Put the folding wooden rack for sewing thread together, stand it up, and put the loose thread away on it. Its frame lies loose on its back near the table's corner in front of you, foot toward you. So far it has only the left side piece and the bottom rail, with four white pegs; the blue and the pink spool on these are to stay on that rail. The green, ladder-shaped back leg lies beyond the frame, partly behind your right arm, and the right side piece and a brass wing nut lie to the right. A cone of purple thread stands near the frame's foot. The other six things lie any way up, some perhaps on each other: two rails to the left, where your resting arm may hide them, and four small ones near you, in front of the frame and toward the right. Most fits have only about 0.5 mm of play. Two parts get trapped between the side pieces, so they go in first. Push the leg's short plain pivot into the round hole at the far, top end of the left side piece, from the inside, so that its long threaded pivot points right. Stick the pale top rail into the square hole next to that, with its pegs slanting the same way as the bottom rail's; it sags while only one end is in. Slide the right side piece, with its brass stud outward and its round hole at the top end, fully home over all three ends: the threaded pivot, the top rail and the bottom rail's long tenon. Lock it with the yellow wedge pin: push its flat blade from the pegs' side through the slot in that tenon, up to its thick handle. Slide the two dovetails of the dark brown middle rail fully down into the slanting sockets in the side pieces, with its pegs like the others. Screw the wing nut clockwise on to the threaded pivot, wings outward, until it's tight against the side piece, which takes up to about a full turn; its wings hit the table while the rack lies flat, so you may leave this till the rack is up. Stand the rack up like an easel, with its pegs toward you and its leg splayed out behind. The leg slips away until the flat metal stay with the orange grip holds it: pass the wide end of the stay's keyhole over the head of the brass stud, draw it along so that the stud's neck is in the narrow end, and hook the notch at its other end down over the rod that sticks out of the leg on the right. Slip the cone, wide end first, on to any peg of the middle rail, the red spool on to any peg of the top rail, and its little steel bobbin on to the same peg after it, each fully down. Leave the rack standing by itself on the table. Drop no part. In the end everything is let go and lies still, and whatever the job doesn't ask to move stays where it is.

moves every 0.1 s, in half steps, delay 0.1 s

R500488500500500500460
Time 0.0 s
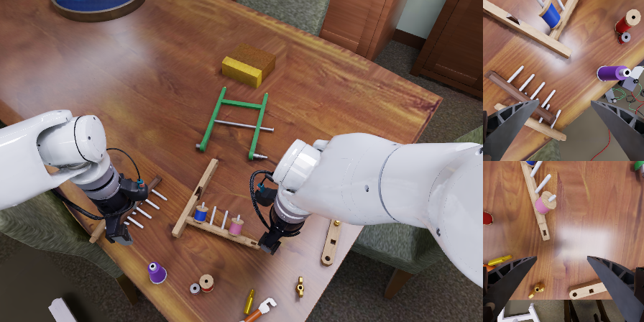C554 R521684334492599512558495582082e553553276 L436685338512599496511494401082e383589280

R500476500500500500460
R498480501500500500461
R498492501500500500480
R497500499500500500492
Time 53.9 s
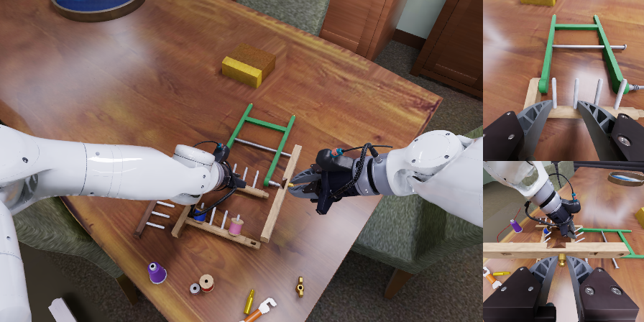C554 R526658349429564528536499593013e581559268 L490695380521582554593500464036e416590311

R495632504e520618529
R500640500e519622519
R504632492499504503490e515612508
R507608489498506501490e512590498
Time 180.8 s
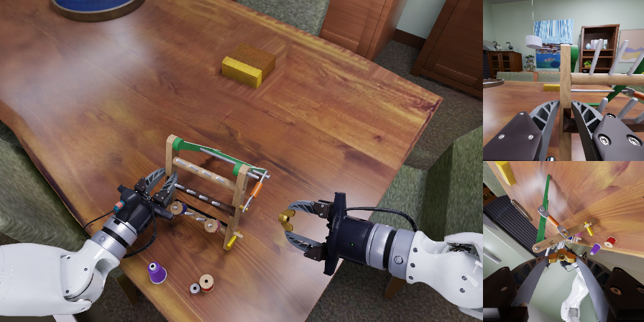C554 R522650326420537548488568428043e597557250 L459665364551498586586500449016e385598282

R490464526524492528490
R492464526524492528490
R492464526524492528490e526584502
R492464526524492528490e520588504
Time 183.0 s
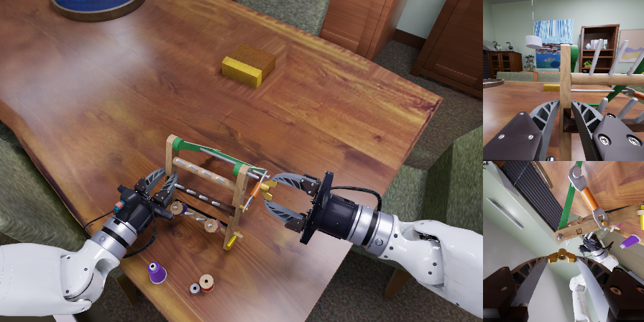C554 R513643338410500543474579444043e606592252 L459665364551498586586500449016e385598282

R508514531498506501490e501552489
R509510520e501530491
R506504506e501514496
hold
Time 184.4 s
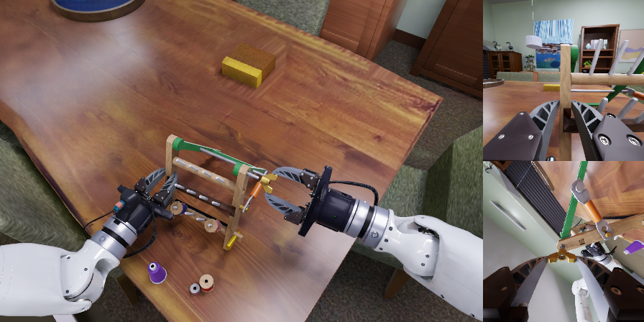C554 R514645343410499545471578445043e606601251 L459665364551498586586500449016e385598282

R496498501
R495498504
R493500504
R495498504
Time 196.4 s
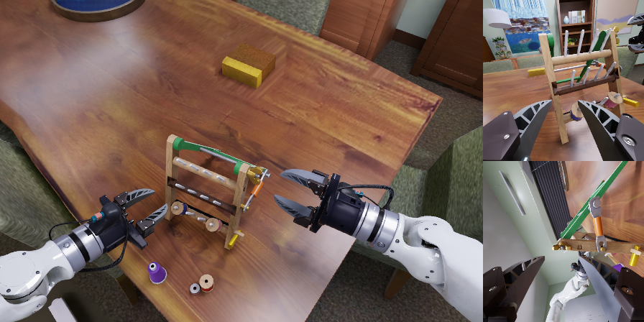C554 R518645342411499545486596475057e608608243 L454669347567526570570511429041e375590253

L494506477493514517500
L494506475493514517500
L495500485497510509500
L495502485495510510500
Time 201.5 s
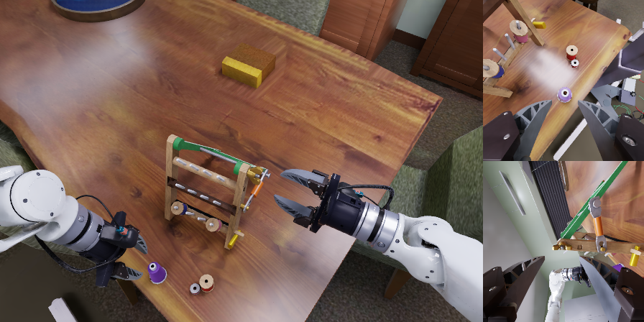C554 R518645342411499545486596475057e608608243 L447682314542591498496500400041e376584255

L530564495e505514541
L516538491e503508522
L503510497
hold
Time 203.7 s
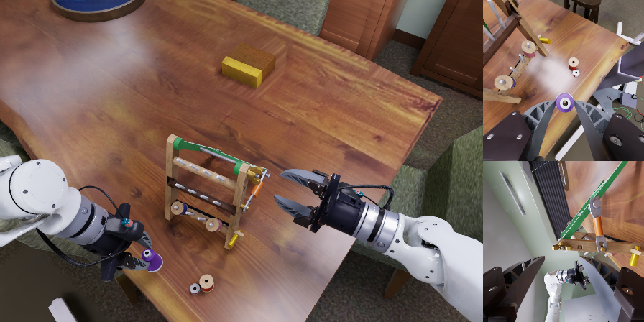C554 R518645342411499545486596475057e608608243 L452672317544590502497504400028e375584253

L521402565523494488490
L527414575527494485490
L531426589530492484490
L530432598534490483490
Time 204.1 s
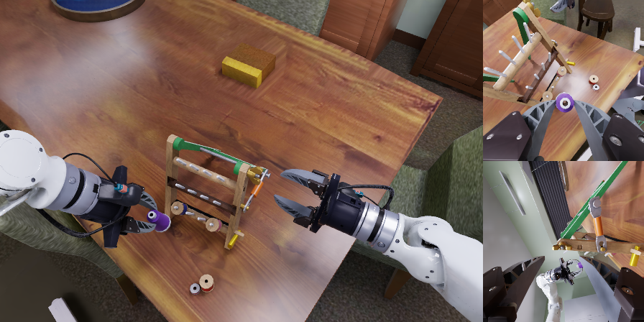C554 R518645342411499545486596475057e608608243 L457654331552583520503521402028e375585251

L531432595534492481490
L517460553518496490490
L507488515
L503496503
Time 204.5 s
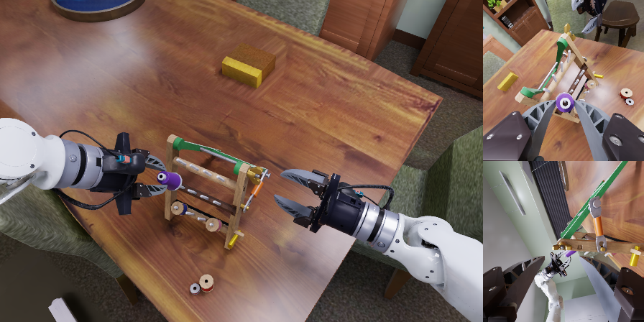C554 R518645342411499545486596475057e608608243 L462645345557574536510537408028e375586253

L501494502
L501494502
L501494502
hold
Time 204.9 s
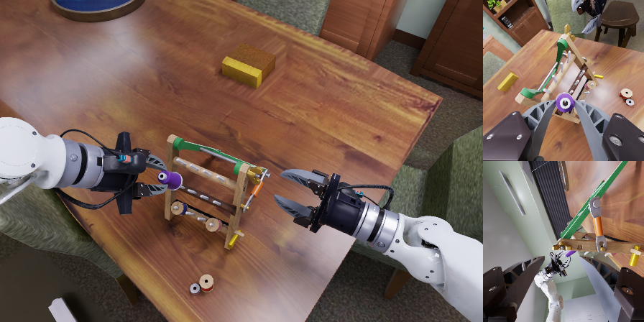C554 R518645342411499545486596475057e608608243 L462644345557574536510537408028e375586253

hold
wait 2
L500506500e500496500
L500518500e500492500
L499522503e501490502
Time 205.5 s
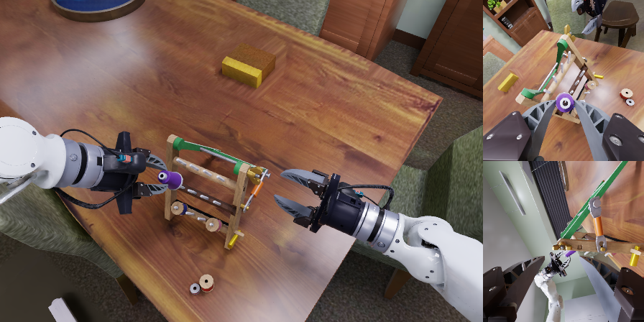C554 R518645342411499545486596475057e608608243 L462645345558574536510537408028e375586253

L498514501e500494500
L498504501
hold
hold
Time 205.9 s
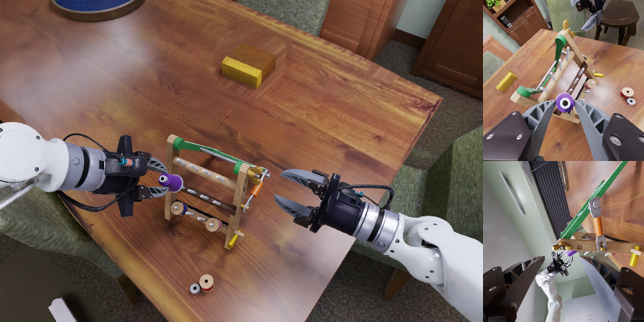C554 R518645342411499545486596475057e608608243 L462647345557574536510537408028e375585254

hold
L501502502
L500504500497500499490
L502506499
L502508499
L503508501
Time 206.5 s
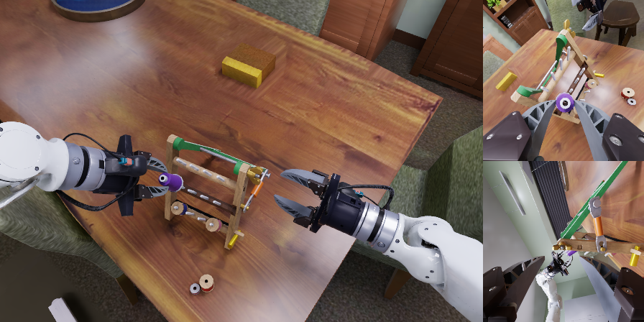C554 R518645342411499545486596475057e608608243 L462647346558574536510537408028e375585254

L501506504
L501506504
L501508502
L501508502
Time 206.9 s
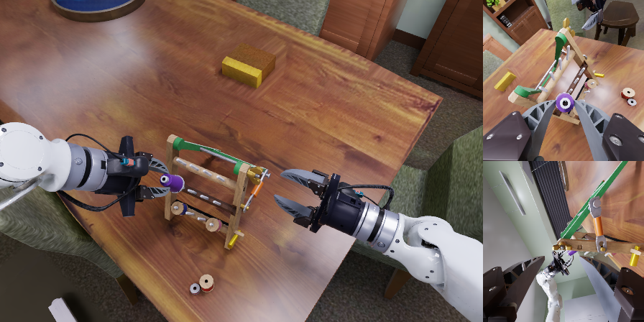C554 R518645342411499545486596475057e608608243 L462649346558574535510536407028e376585255

L499506504
L499506504
L501506504
L501508502
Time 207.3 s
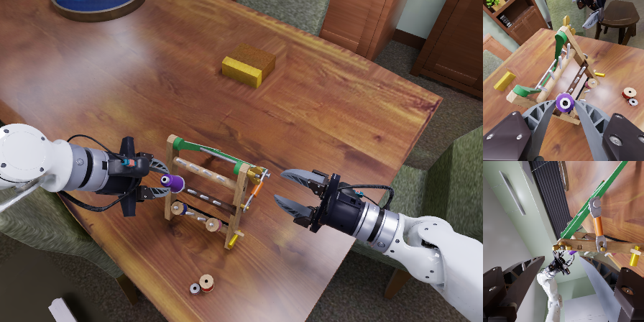C554 R518645342411499545486596475057e608608243 L462650346558574535510536407028e376585255

L501508504
L501508504
L501506504
L501506502
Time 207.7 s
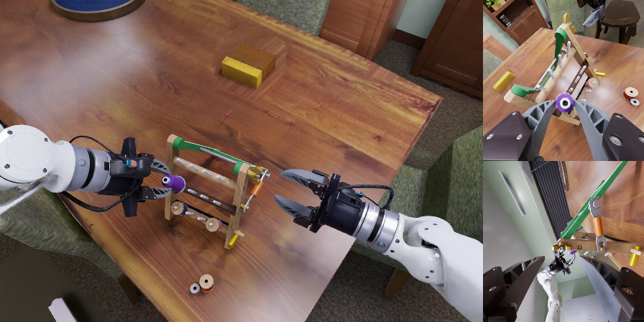C554 R518645342411499545486596475057e608608243 L463651347558574535510536407028e376585256

L501504502
hold
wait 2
L501508504
L502514506
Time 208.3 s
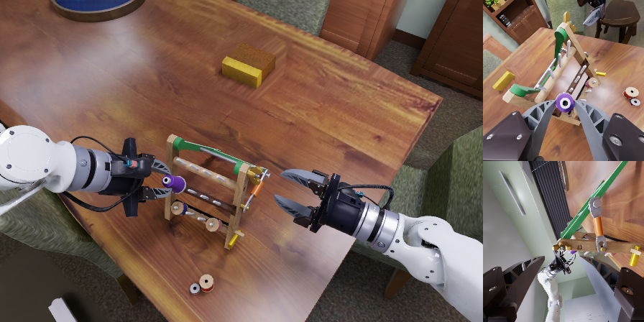C554 R518645342411499545486596475057e608608243 L463651347558574535510536407028e376586256

L504516505
L504514505
L502512506
L501512504
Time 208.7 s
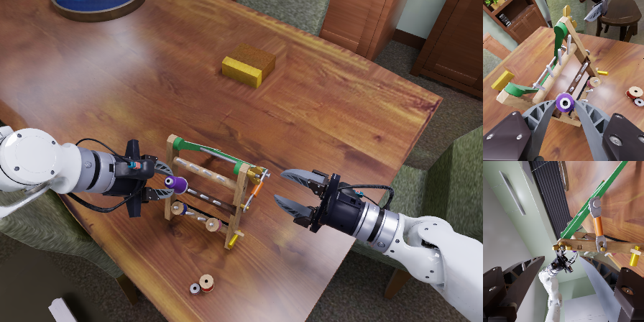C554 R518645342411499545486596475057e608608243 L463654348558574535510536407028e376586258

L501510504
L501510504
L501508504
L501508504
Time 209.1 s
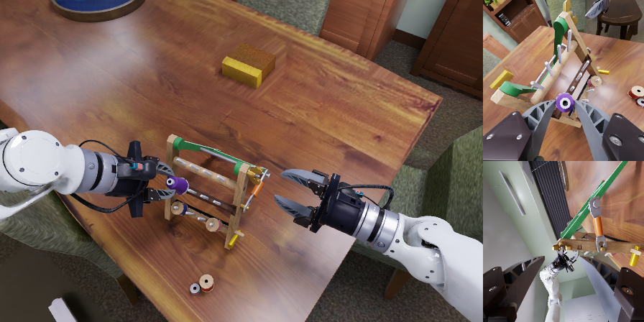C554 R518645342411499545486596475057e608608243 L464656349558574535510536407028e376586259

L501508504
L501508504
L501506502
L501504502
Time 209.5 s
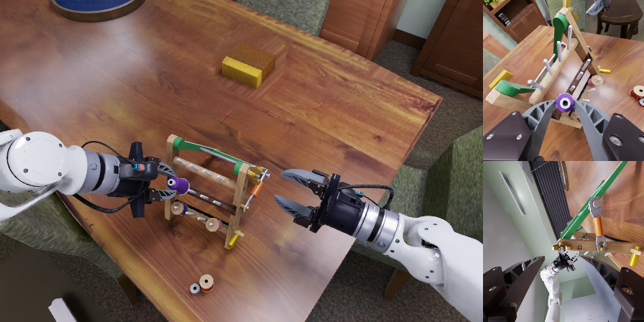C554 R518645342411499545486596475057e608608243 L464657350558574535510536407028e376587260

L501506502
L501506504
L501506502
L501506502
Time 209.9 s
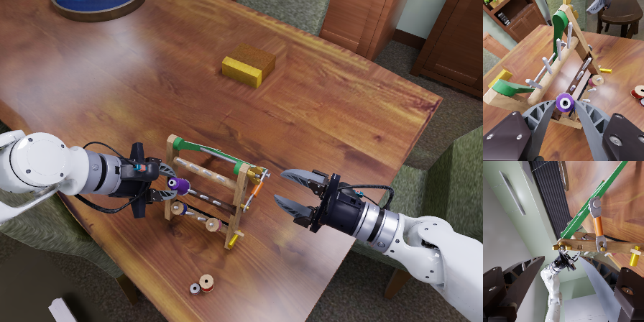C554 R518645342411499545486596475057e608608243 L464658350558574535510536407028e376587261

L501506502
L501506504
L501506504
L501504502
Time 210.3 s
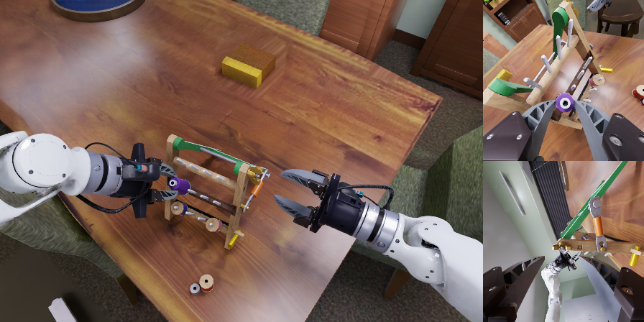C554 R518645342411499545486596475057e608608243 L464659350558574535510536407028e377587262

hold
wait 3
L500500500502502499514
L500500500502502499510
L500500500500500500507
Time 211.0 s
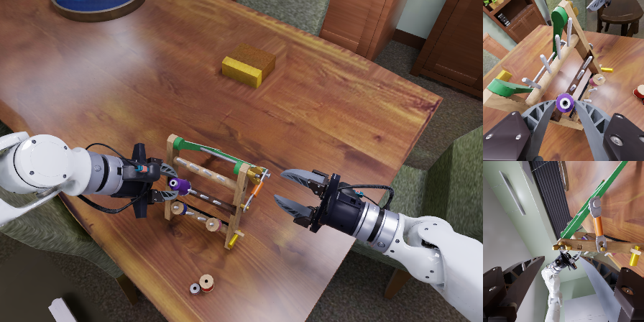C554 R518645342411499545486596475057e608608243 L464660351558573535510537407029e377587262

hold
hold
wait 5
L482478489
L463456478
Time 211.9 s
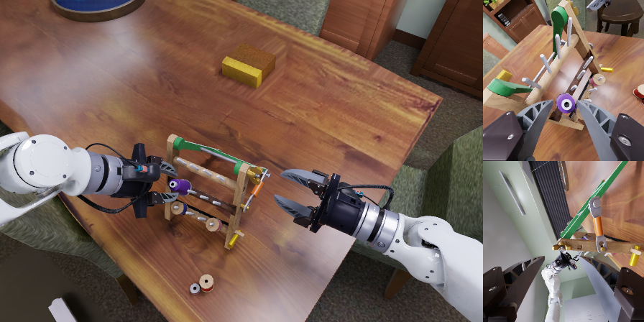C554 R518645342411499545486596475057e608608243 L464659350558573535509536407037e376587261

L455444477500498500507
L457442476500500500507
L486448464490508508500
L514452453478514516500
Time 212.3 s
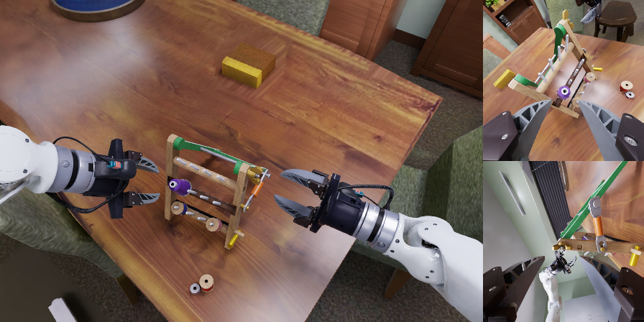C554 R518645342411499545486596475057e608608243 L456650344558575532509534406043e375584253

L536448450474520517500
L536448455474520517500
L524468477486512509500
L515484499
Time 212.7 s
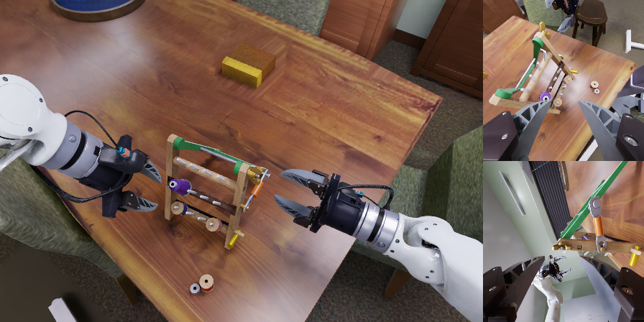C554 R518645342411499545486596475057e608608243 L461641334551586511495516401043e377587262

L501498502
hold
hold
L503512497e500500500
L516544491497500503500e502506508
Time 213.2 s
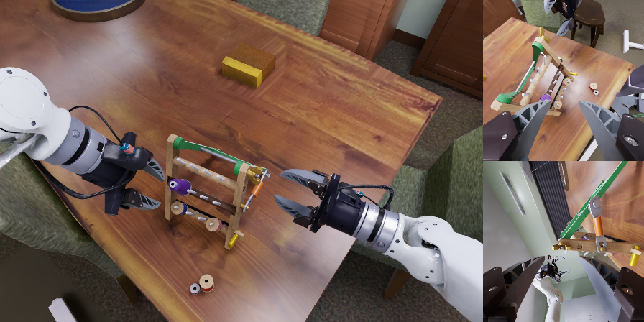C554 R518645342411499545486596475057e608608243 L462641334551586510494516401043e377587265

L531586477493502504500e505512522
L545620458489506506500e508516531
L549640438485508507500e512518536
L549644419484510509500e513518540
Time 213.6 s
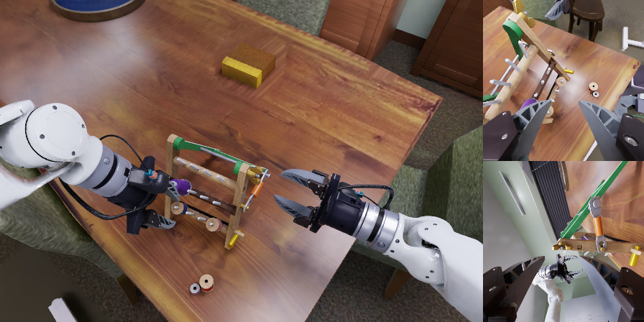C554 R518645342411499545486596475057e608608243 L468659330548588506492511401043e378590268

L541636407486510509500e514518537
L532616403488510508500e512516530
L519588416489508506500e510512524
L513552443493506504500e507506517
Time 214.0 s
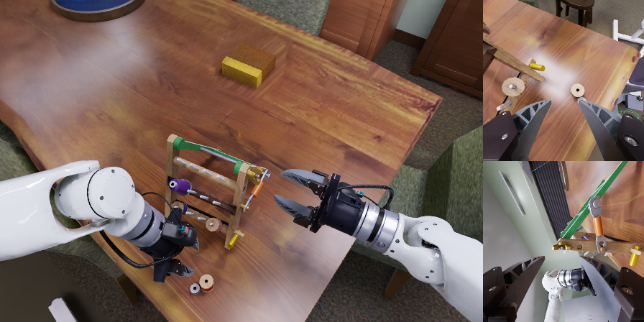C554 R518645342411499545486596475057e608608243 L475684314543590496486502401043e381593275

L505520475e505502509
L504504494
hold
hold
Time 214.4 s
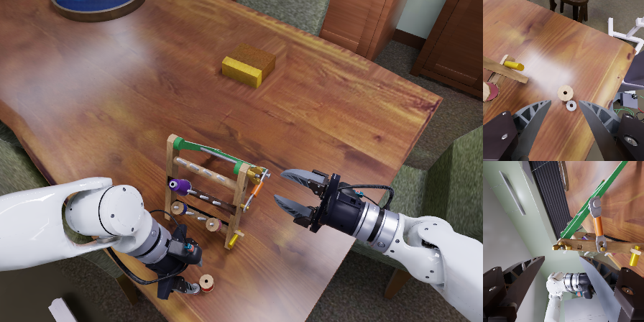C554 R518645342411499545486596475057e608608243 L476688309541591493484500401043e382594277

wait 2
L510518499e506506513
L526552496e519518534
L526564489e523522539
L512540486e514512523
